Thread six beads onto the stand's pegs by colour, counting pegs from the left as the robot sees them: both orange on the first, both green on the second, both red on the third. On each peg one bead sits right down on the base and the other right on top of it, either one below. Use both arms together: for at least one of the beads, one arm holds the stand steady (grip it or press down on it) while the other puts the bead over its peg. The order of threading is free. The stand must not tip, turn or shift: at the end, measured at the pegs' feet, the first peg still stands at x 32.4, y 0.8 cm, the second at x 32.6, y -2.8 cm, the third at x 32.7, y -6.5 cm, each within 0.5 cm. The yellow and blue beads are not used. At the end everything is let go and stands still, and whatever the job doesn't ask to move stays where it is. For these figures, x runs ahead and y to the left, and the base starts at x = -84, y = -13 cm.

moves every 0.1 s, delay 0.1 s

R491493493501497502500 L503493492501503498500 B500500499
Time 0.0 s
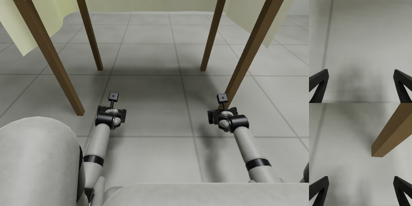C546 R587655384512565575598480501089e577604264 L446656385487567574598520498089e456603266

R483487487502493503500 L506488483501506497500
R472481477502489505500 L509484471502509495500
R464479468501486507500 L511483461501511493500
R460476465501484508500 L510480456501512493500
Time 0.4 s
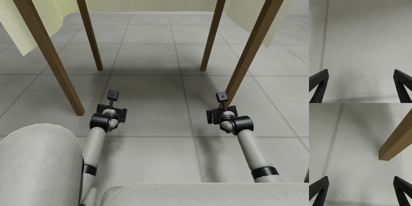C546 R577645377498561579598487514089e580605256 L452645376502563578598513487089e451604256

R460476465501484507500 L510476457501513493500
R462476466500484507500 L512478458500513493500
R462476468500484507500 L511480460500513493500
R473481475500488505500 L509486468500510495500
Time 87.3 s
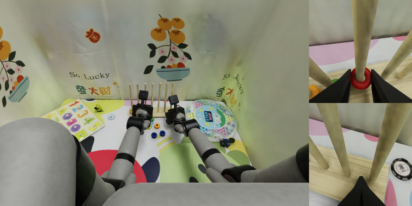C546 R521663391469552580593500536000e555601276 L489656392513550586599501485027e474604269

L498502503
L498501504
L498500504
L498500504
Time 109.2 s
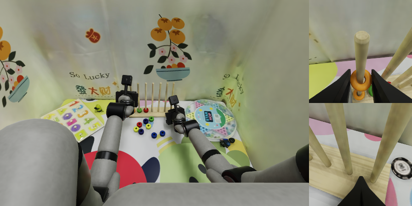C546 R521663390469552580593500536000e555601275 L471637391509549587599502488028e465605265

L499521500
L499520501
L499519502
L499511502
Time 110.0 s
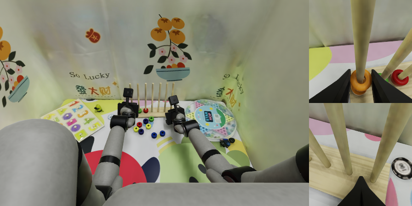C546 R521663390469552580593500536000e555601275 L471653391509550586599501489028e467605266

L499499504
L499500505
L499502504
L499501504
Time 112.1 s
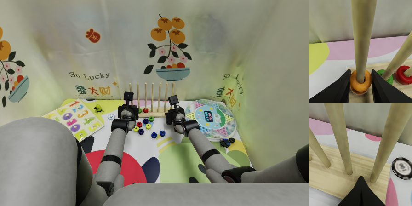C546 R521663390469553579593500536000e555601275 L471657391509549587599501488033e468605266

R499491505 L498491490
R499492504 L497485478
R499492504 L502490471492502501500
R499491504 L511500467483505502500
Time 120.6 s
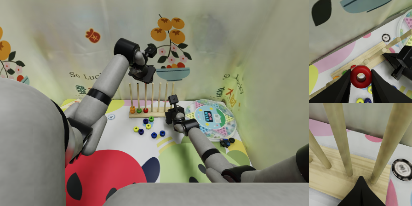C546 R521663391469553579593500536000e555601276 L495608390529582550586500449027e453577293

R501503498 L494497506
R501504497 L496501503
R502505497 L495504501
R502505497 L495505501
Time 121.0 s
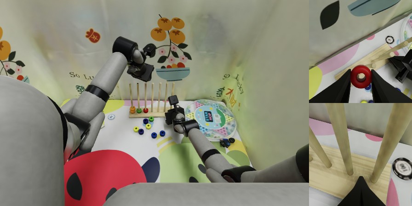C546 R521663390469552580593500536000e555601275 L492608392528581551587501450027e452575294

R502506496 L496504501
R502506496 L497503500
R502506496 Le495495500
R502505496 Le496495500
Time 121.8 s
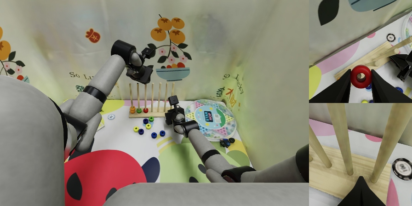C546 R521663390469551580593500536000e555601275 L492611392529582550586500449027e451574293

R502505497 L499495501
R502505497 L499496501
R502504497 L499497501
R502504497 L499496501
R502505496 L499496501
R502504497 L499497501
R502504497 L499496501
R502504497 L499496501
R502504497 L499496501
R502504497 L499497501
R502504497 L499497501
R502504497 L498497500
R502504497 L498498499
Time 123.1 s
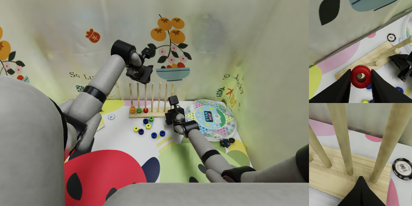C546 R521663390469551580593500536000e555601275 L491611392529582550586501450027e451574293

R502504497 L498499499
R502504497
R502504497
R501504497
R501503497
R502504497
R501504497
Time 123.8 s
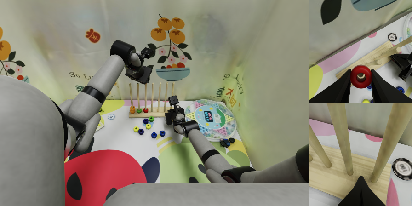C546 R521663390469551580593500536000e555601275 L491611391528582550586501450027e450575293

R501504497
R501504497
R501504497
R501503497
R501503497
R501503497
R501501499 L500500500
R500499500 L499501500
L499503500
L499505500
L499506500
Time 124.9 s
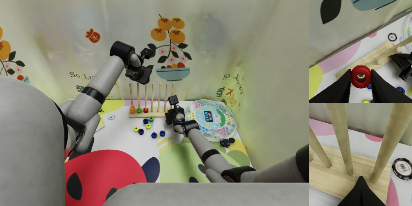C546 R521663390469552580593500536000e555601275 L491611392529581551586501450027e450575292

L499506500
L499505499
L499504499
L500502499
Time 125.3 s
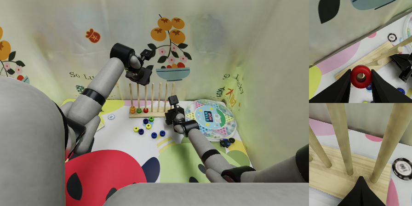C546 R521663390469552580593500536000e555601275 L491613391529581551586500450027e450575292

hold
Le497495501
R500499499 L500504500500500500509
R500499497 L499507501
R500499497 L500507501501499499500
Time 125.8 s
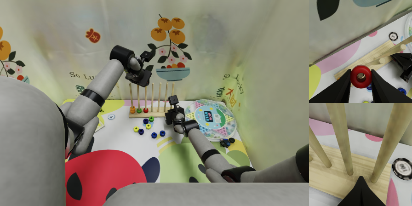C546 R521663390469552580593500536000e555601275 L490614392529581551587501450027e449576291

R500499498 L499509500502498499500
L499511499504496498500
L499509500505494497500
L498511499505493497500
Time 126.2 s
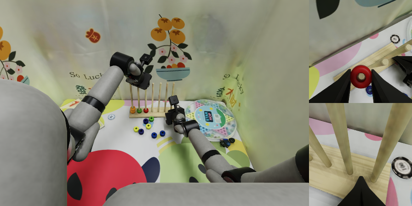C546 R521663390470552580593500536000e555602275 L491617392529577557589501454027e450581288

L499512498505493497500
L499512498505493497500
L499510499506493497500
L499511499506493497500
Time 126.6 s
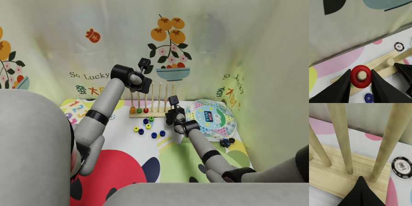C546 R521663390469552580593500536000e555602275 L490621392526570566593501463027e453589283

L499512499506493497500
L499510499506493498500e517520484
L499510499506493498500e519519483
L500511498506493497500
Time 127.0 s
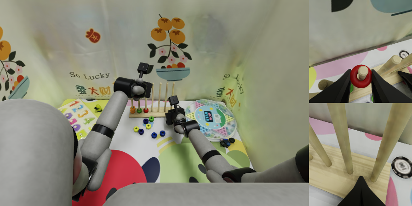C546 R521663390469552580593500536000e555602275 L490624392521562576596501472027e457596277

L500510499506494498500
L499512498506493498500
L499512498507493499500e522514484
L500517498506494499500e524513484
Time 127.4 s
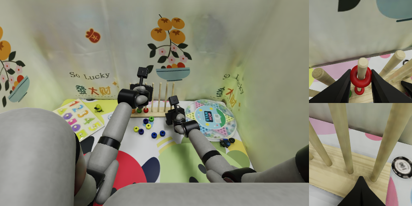C546 R521663390469552580593500536000e555602275 L490627392514552584598502482027e463601272

L499522498504494498500
L499526498501497499500
L499527498
L498528498e513503497
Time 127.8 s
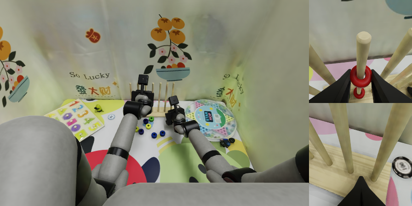C546 R521663390469552580593500536000e555602275 L490635392511548587599501487027e469604268

L498528498e514503497
L500526499
L500525500
L499514500
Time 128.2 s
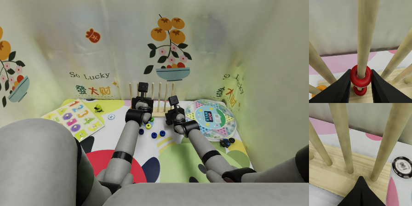C546 R521663390469552580593500536000e555602275 L489646392511548587599501487027e472605267

L500511501
L499512502
L500514501e509499502
L500506502e509499501
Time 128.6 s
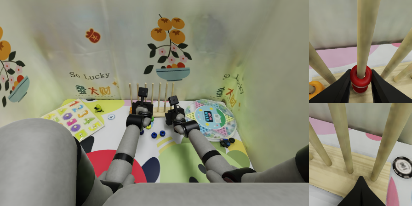C546 R521663390469552580593500536000e555602275 L488652392511549587599501487027e473605268

L501504501
L501506500
L500508500
L500507501
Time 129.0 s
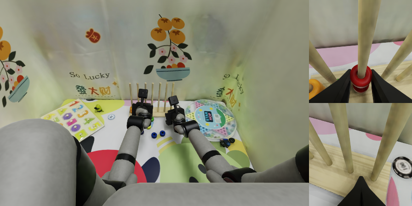C546 R521663390469552580593500536000e555602275 L489654392510548587599501488027e475605268

L500504501
L500504501
L500505502
L500503502
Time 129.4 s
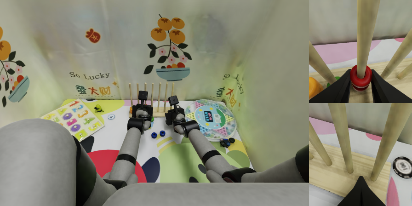C546 R521663390469552580593500536000e555602275 L488657392510549587599501488027e475605269

L500499502
L500497502
L500497502
L500498502
L500499502
L500497502
L500497502
L500497502
L500498502
L500498502
L500497502
L500497502
R499495503 L500497502500500500514
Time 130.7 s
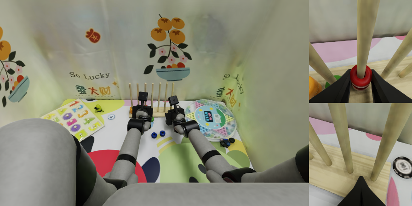C546 R521663390469552580593500536000e555602275 L489657391511549587599501488027e475605269

R498491505 L500497502500500500509
R499491505 L500490490499501500500
R499492504 L499484477498502501500
R499491504 L505489474492508502500
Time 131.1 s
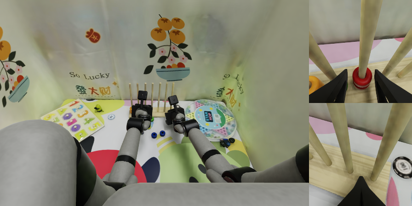C546 R521663390469553579593500536000e555602275 L488651389511548587599501487036e473606266

R499492504 L511502475486513503500
R499492504 L513500485486515503500
R499491504 L514495493487515504500
R500491505 L514493497488514505500
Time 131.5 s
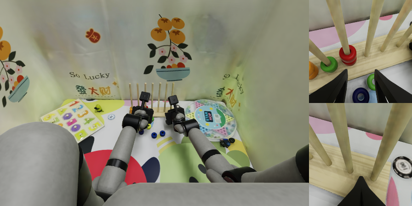C546 R521663390469554579593500536000e555602275 L493654380524567571595500468036e467606264

R500492504 L513495498489513505500
R499492504 L509497498493509503500
R499491504 L503502499496504502500
R499491505 L502507498497502502500
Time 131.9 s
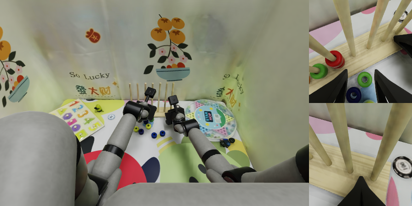C546 R521663390469554579593500536000e555602275 L496652380528574561590501457036e463602270

R499492505 L504510497497503501500
R499492504 L504506499498503501500
R499491504 L502505500
R499491505 L504504500499502501500
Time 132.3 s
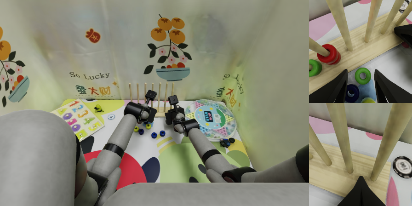C546 R521663390469554579593500536000e555602275 L497656379529576558589501455036e462601271

R499492505 L503503500
R499491504 L503499501
R499491504 L502497502
R500492504 L502497502
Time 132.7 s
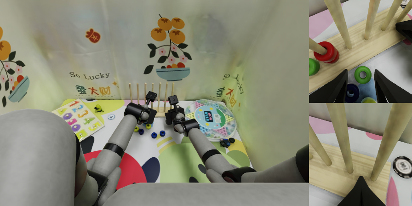C546 R521663390469554579593500536000e555602275 L496658378529577557589501454036e462601272

R499491505 L503497501
R499491505 L503498501
R499491505 L502498501
R499492505 L502498501
R499492504 L503498501
R499492504 L503498501
R499491504 L502498501
R499492504 L502498501
R499492504 L502498501
R499492504 L502498501
R500492504 L502498501500501500495
R500492505 L503498501500501500495
R499492504 L502498501501501500492
R498492504 L502498501500501500492
R499492504 L501499500500500500492
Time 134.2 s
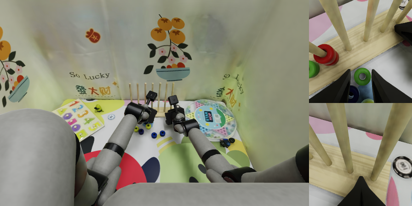C546 R521663390469554579593500536000e555602275 L497657379529577557588501453024e462601272

R499492504 L500499500500500500492
R499492504 L500499499500500500492
R500492504 L500499499500500500492
R500492505 L500500499500500500494
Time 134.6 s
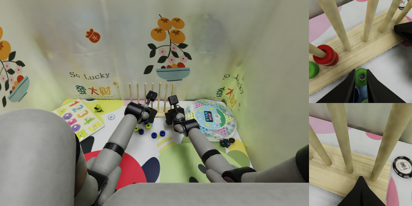C546 R521663390469554579593500536000e555602275 L497657379529577557588501453012e462601272

R499492504 L500500500500500500495
R498492504 L500499500500500500495
R499492504
R499492504
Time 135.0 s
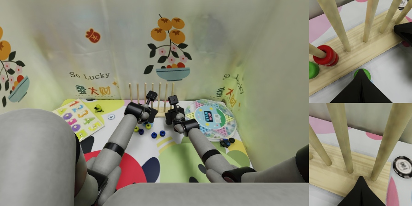C546 R521663390469554579593500536000e555602275 L497657379529577557588501453000e462601272

R499492504
R500492504
R500492505 L500508499
R499494503 L501516499
R499492504 L500517498
R499493504 L501511499
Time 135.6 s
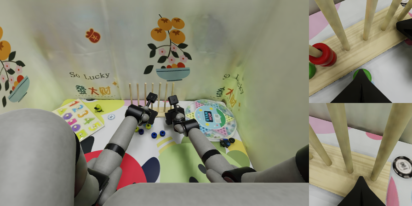C546 R521663390469554579593500536000e555602275 L497662379529577557588501453000e463601272

R499493503 L501504500
R499492504
R500494503 L503500498
R499494503 L507500497
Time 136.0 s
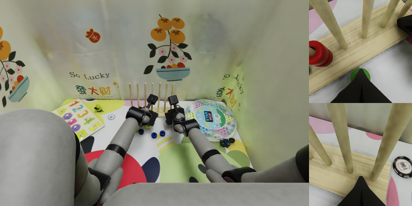C546 R521663390469554579593500536000e555602275 L498663379530577557588501453000e464601272

R499494503 L509501496
R500493504 L511501494
R499493504 L511501494
R499493504 L510502494
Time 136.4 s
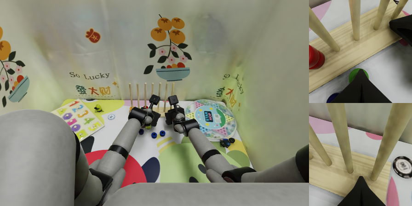C546 R521663390469554579593500536000e555602275 L502663378530576557588501452000e465601272

R499492504 L510502494
R499492504 L511502493
R499493504 L507502495
R499494503 L503502496
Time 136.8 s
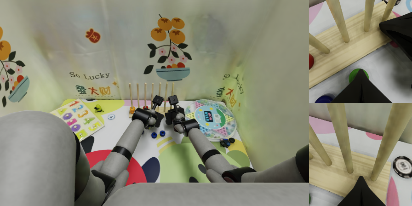C546 R521663390469554579593500536000e555602275 L506663377531576557588500452000e467602271

R499492504 L500493497
R499492504 L499486497
R499493504 L501483499500500500538
R499494503 L499487498499499501538
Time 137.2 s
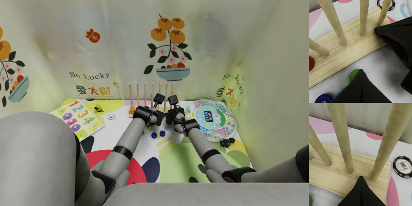C546 R521663390469554579593500536000e555602275 L506658377531576557588501452011e467602271

R499493504 L499494498499500501527
R499493504 L500497499500500500508
R499492504
R499492504
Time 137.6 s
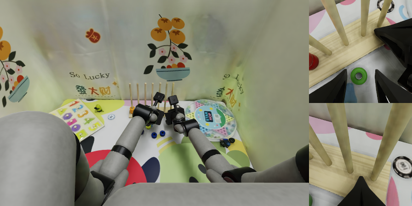C546 R521663390469554579593500536000e555602275 L506657376530577557588501453038e466602271

R499493504
R499494503
R499492504
R499492504
R499494503
R499494503
R499493504
R499493504
R499493504
R499492504 L500500500501508499500
R499493504 L500502500502515499500
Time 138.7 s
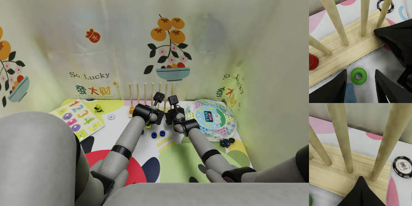C546 R521663390469554579593500536000e555602275 L506657376532576556586501450038e464601271

R499493504 L497501503503518499500
R498492504 L496501503503518499500
R498492504 L496502502502518499500
R499492504 L496502501502518499500
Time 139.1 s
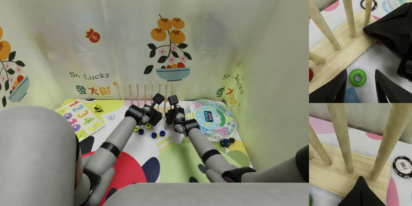C546 R521663390469554579593500536000e555602275 L506659376548573548571500429038e457597274

R499493504 L497502502502518499500
R499494503 L497502502502518499500
R499492504 L498500502502511499500
R499492504 L499498501501504500500
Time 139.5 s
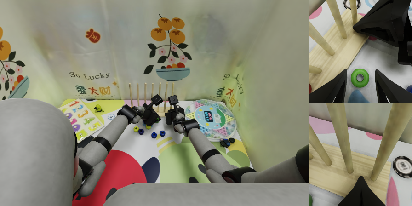C546 R521663390469554579593500536000e555602275 L505660376559571538554500416038e453593277

R499493503
R499494503 L501498501
R500494503
R500493504 L500498501
R499494504
R499493504
R499492504 L500498501
R499492504 L501498501
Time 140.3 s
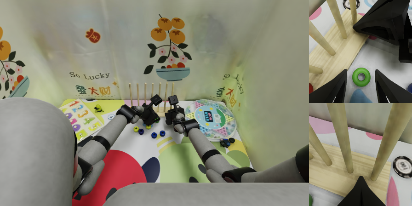C546 R521663390469554579593500536000e555602275 L505660376559571538554500416038e453593278

R499493504
R499494503
R499492504
R499492504 L500502500
R499494503 L501505500
R500494503 L502505500
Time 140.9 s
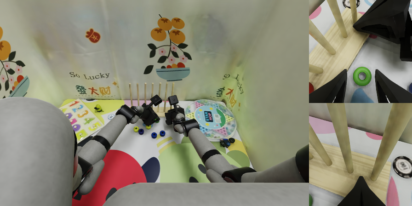C546 R521663390469554579593500536000e555602275 L505661376559571538553501415038e453593278

R499493504 L502501500
R499494504
R499493504
R499493504
R499492504
R498492504
R499493504
R499493504
R499492504
R499492504
R499493504
R499494503
R499492504
R499492504 L500504501500500500496
R499494503 L500508501
